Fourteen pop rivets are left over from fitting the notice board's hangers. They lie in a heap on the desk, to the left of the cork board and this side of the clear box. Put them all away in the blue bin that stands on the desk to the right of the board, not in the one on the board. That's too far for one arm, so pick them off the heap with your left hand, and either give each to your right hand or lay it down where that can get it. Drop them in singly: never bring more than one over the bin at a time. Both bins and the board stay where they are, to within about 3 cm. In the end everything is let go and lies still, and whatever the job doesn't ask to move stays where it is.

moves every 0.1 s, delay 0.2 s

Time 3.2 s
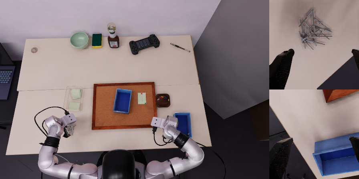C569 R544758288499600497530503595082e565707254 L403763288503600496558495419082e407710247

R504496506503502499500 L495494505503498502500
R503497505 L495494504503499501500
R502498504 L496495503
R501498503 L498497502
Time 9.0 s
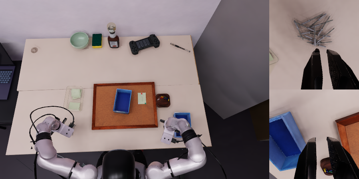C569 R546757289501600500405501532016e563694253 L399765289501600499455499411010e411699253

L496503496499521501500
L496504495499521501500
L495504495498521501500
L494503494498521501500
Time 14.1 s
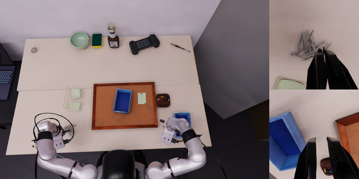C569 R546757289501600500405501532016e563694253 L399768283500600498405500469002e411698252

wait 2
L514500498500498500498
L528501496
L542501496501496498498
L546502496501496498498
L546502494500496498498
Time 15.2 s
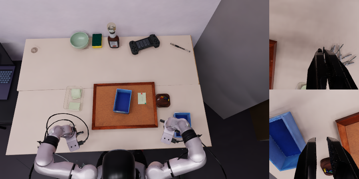C569 R546757289501600500405501532016e563694253 L419768280499600499407499464002e409696248

L545502493499496499498
L544502493499496499498
L543501493500495499498
L543500493500495499498
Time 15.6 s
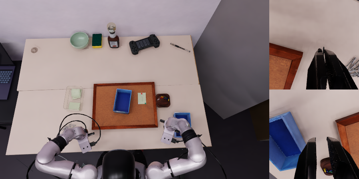C569 R546757289501600500405501532016e563694253 L433769278499600499408499460002e410697251

L542501492499495499498
L541501492499495499499
L541502491499495500499
L540502491499495500499
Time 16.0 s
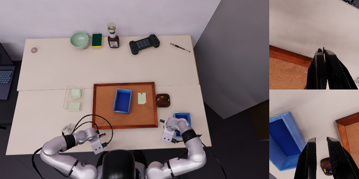C569 R546757289501600500405501532016e563694253 L449769277500600499410500457002e415698259

L539504491499494500499
L538505492499494500499
L538505493500494500499
L538505494500494500499
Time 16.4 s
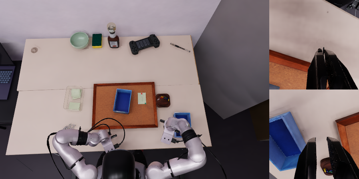C569 R546757289501600500405501532016e563694253 L463770275500600499411499454002e425702271

L537506495500492500499
L534509496500492500499
L529511497500493500499
L521510499501494500499
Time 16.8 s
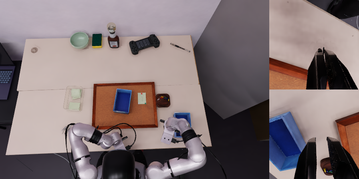C569 R546757289501600500405501532016e563694253 L477773272499600498413498450002e439708279

L514511500501494499499
L509513500500495499499
L505510499500497499499
L502506499500497500499
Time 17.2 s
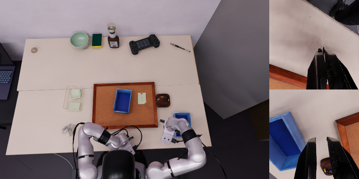C569 R546757289501600500405501532016e563694253 L485778272499600499418499443002e448714280

L501504498
L502502498500498500514
L502501497499499500507
R496500499500499500500 L500497497499497500500
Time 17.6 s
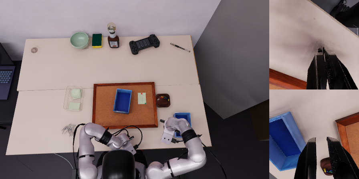C569 R546757289501600500405501532016e563694253 L485779272499600499419499441004e448716280

R493501499500498500500 L499494497499496499500
R491501499500497500500 L499492497499495499500
R491501499500497500500 L499492497499495499500
R491501499500497500500 L499492497499495499500
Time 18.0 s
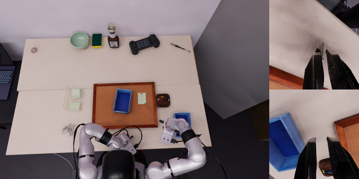C569 R545757288501600500405501530016e563694253 L485778272499600500422499438008e448716280

R491501499 L499492497499495499500
R494500500 L500495497499497500500
R497500500 L501498497
L501499497
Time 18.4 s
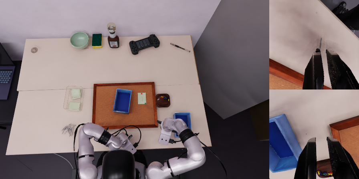C569 R542758288501600500404501527016e563694254 L484776272499600499426499433008e447715280

L502499498
L502499498
L501499498
L501499498
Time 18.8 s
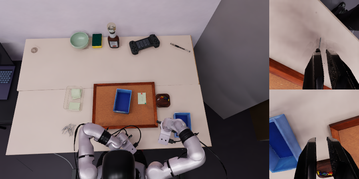C569 R542758288501600500404501527016e563694254 L484776272499600499427498432008e447715280

hold
hold
hold
hold
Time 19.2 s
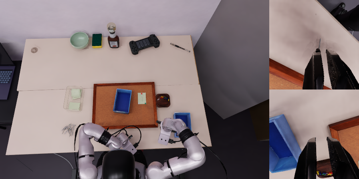C569 R541758288501600500404501527016e563694254 L484776272499600499426498432008e447715280

R491501499500495500500 L487494502500492500500
R482503497500491500500 L475488505500483500500
R476504496500489500500 L465488506500478499500
R476504496501489500500 L463490506500477499500
R476504496501489500500 L463493506500477500500
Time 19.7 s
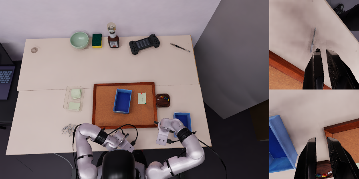C569 R537758287501600499402501521016e562694256 L478773273499600498436498423008e442715279

R476505496501489500500 L464493506500478500500
R477505496500489499500 L463495507500478500500
R477505497500489500500 L462495507501478500500
R477505497501489500500 L463497507501478499500
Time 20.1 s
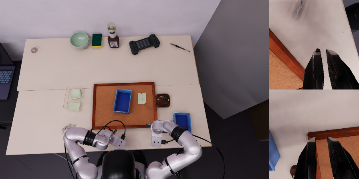C569 R528760285500600499400500506016e559694261 L464770275499600498461497408008e428714274

R476505497501489500500 L464498507500478499500
R476504496501489500500 L464499508500478499500e476486473
R476504497501490500500 L464499509501478499500e480485474
R477504497501490500500 L463500507500477499500
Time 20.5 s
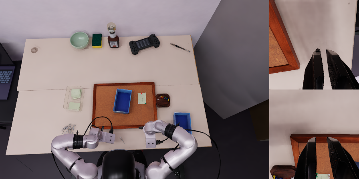C569 R519762284500600499400500492016e554694267 L450769277500600498489498401008e417711264

R476505497501489500500 L463500507500477499500
R477505497501489500500 L462499509500477500500
R476504498501489500500 L461499509500477500500
R477504498501490500500 L460500509500476500500
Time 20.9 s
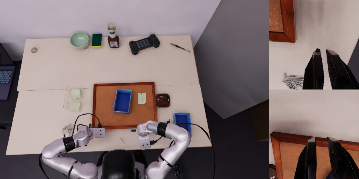C569 R510763282500600499403500478016e548695273 L437769279500600498517498401008e411707255

R477504499501490500500 L459500508500476499500
R476504499501490500500 L458499509501476500500
R476504500501490500500 L458498509501476500500
R476504500501490500500 L457498508500475500500
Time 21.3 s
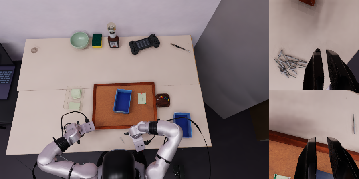C569 R500765280501600499407500463016e540696278 L424769282501600498543498410008e408704249

R477503499501490501500 L456499508500475500500
R486502500501494501500 L469499505501483501500
R488501501501495500500 L472499503500485501500
R487502501501494500500 L474499503500485500500
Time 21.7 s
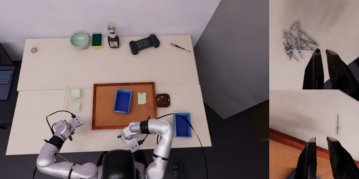C569 R492766279500600499412500452016e531698281 L411769285501600499566498425008e408704248

R485502501501493500500 L471499503500484501500
R491501503502496500500 L478499502500489501500
R493500503502497500500 L481500500500491502500
R493500503501497500500 L481499501500493502500
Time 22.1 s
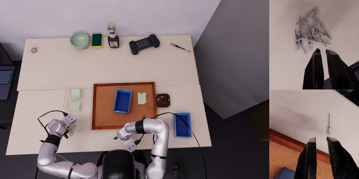C569 R487767277500600499416500445016e526699282 L403769287503600499578497438008e408705249

R493500503501497500500 L482499501500493502500
R494500503 L483499500500494502500
R495500503502498501500 L485499500500494502500
R494499503 L485498501500495501500
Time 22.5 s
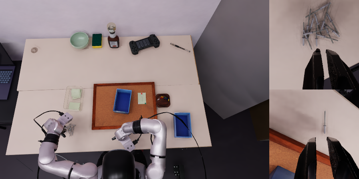C569 R485768277501600499418500443016e523699282 L400769287502600498582497442008e409706250

R494499503502498501500 L485498501500495501500
R495500503 L485498501501495502500
R497499503 L489498499501496502500
R499499503 L492498499
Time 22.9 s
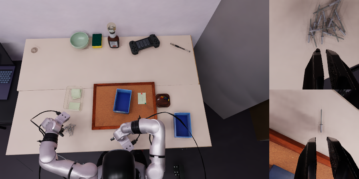C569 R483768277500600499419500441016e522700282 L397769288503600498584497446008e409707251

R500499503 L494499499
R500499503 L494498499
R500499503 L494498498
R500499503 L494499498
R500499502 L495499499
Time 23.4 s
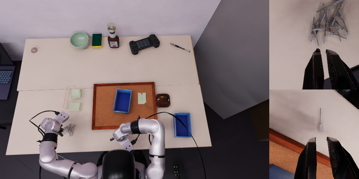C569 R482768277500600500419500441016e521700282 L396769288502600499585497448008e409707251

L496499499
L498500499
hold
hold
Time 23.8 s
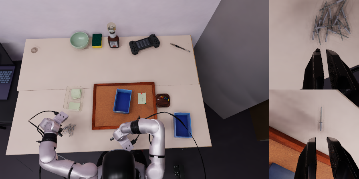C569 R482768278500600500419500441016e521700282 L395769288502600499586498448008e409707251

R498510500 L499510498499493500500
R496519501500499499500 L498519497499488500500
R498518501 L499517497500488500500
R500517502 L501514499501490500500
R501516501 L501513500501491500500
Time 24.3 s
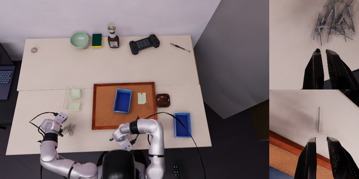C569 R481771277500600500420500440016e520702283 L394772287501600498590499456008e409709252

R501516500 L502514501500491499500
R501513500 L501511501500493499500
R501511499 L501509500500495499500
R501511499 L501509499
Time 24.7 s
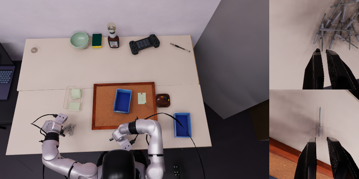C569 R480776278500600500420500440016e518705283 L394777287501600499594499465008e410712253

R502511499 L502509500
R502508499 L502507501
R502506499 L502505502
R502506498 L502505501
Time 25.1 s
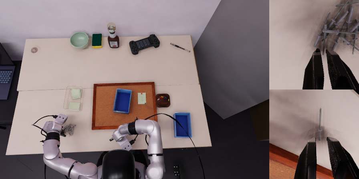C569 R480779278500600501420500440016e518707283 L393780286501600498595499469008e410713254

R502505498 L503504501
R502504498 L503504500
R501503498499500500484 L503504500500501500493
R501502498499500500484 L503503500500501500493
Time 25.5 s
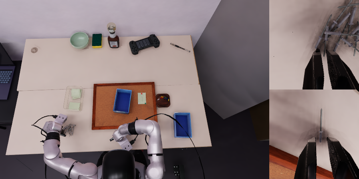C569 R480780278500600501420500440016e518708283 L393780286501600499595499470008e410714254

R503502499 L503503500
R503502499 L503503499
R503502499 L502503499
R503502499 L503503499
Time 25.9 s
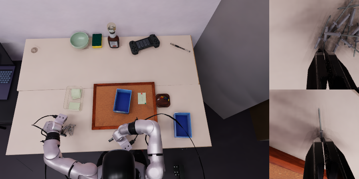C569 R480780278499600500420499440003e518708283 L393780287500600500595499470002e410714254

R503502499 L502503499
R502502499 L503503499
R502502499 L502503499
R502502499 L503503499
R502502499 L502503499
R502502499 L502503499
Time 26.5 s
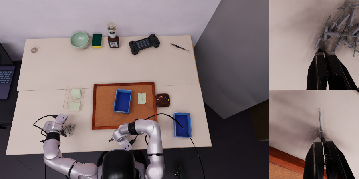C569 R480780278499600500420499440003e518708283 L393780287500600500595500470002e410714254

R502502499 L502503499
R502502499 L503503499
R502502499 L503503499
R502502499 L503503499
R502502499 L502503499
R502502499 L502503499
R502501499 L502503499
R502497499 L503499499
R502493499 L503494499
R501482500 L502483499
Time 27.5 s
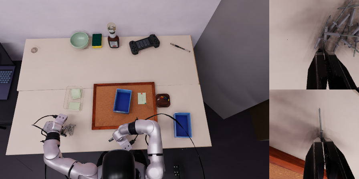C569 R480780278499600500420499440003e518708283 L393780287500600500595500470002e410713254

R497472499 L500473499
R495466498 L501468500500508500499
R495465496 L501468499499516500499
R495476496 L501480500499514500499
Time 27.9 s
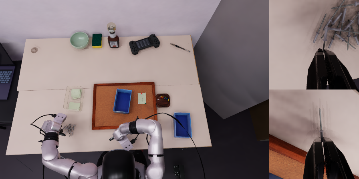C569 R482774279501600502419502441003e519704283 L394774287501600500595499468002e409710252

R495488496 L501492500499508500499
R496495497 L501498500
R496495498 L501498501
R496495499 L500498501
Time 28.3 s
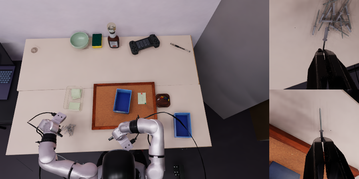C569 R482768279501600501420501441003e520699282 L394768286501600499590498457002e409706251

R495496499 L500498502
R496497500 L500498502
R498498500
R499499499
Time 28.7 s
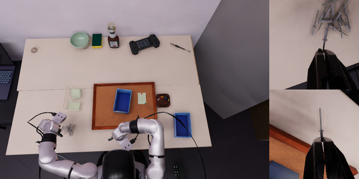C569 R481767278500600500420500440003e520699282 L394768286501600499590498456002e409706251

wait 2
Le503487505
Le508475511
L500504494e510473513
L495511484495497500499
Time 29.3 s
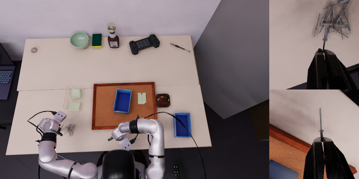C569 R481767278500600500420500440003e520699282 L395765290501600503589501454002e410703252

L495509488496497500499
L497502500
L500496510505499500499
L501496510505500500499
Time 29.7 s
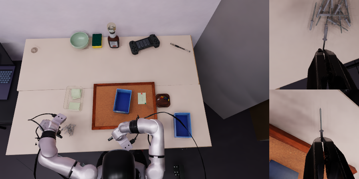C569 R481767278500600500420500440003e520699282 L393768284501600494590497456002e411699254

L501497506
L500498502
hold
hold
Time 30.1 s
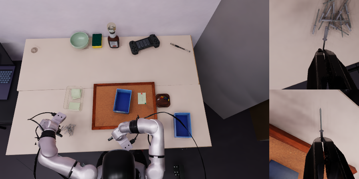C569 R481767278500600500420500440003e520699282 L393767286501600498590499457002e412698254

hold
R513499502501502499497 L514500500500506500499
R527497505501504499497 L528501499500512500499
R538497506502505498497 L538502496499518500499
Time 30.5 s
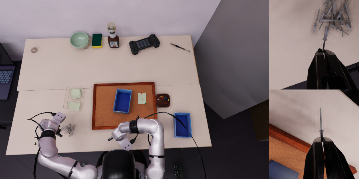C569 R481767278500600500420500441003e521698282 L394767286501600499590499456002e412698254

R541498505502505497497 L540502495499521500499
R541499504502506497497 L540502496499523500499
R541499504502506497497 L540502496500523501499
R541499504503506497497 L540501497500523501499
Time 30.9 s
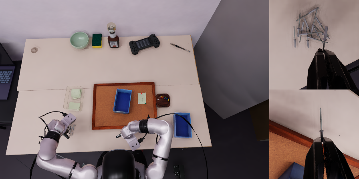C569 R494765281501600502414502448003e532696280 L407768286501600499579498438002e411695252

R541499504502505497497 L541501497500523500499
R541499503502504497497 L541501498500521500499
R542499503501503497497 L542501498501518500499
R542500503501503497497 L542500497500516500499
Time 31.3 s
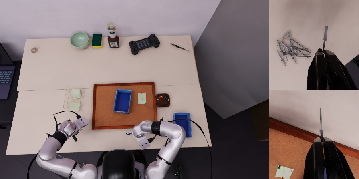C569 R508763284503600506410505458003e544694275 L420768284501600498560498420002e412694254

R542500504500503497497 L543500496500515500499
R542500504500503497497 L542500497500515500499
R543499505501503497497 L542500496500515499499
R543499504501503497497 L542500496500515499499
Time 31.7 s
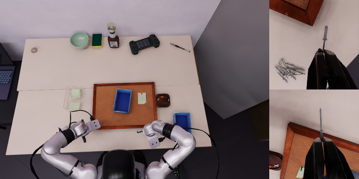C569 R522762286504600508407507464003e554693267 L434769284500600498542499409002e417694260

R544499505501503497497 L542500496500514499499
R543500505500503497497 L541501496500514499499
R544500505501505497497 L540502495500517500499
R544501505501506497497 L540502495500519500499
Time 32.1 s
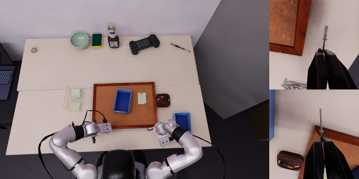C569 R536761288505599510405508469003e560693258 L449769283500600499524499403002e424694269

R544501506502507497497 L540503496500521500499
R544502506502507497497 L539503499500521499499
R545502506502507497497 L539504500501521499499
R545502506502507497497 L540504501502522498499
